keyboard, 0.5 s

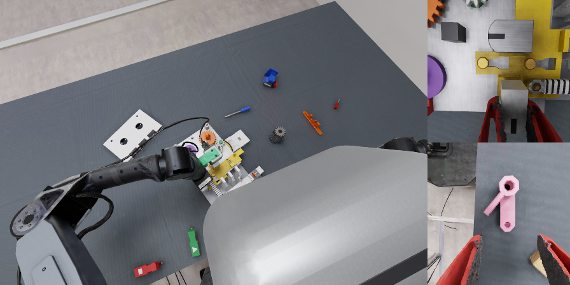R 415 710 136, -23 97 -12, -47 0 88, 44. L -40 668 167, 20 97 16, 61 1 -79, 18. Camera 773, 0 93 38, 100 0 0

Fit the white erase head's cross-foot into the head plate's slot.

L> d1 f4 w1 x18
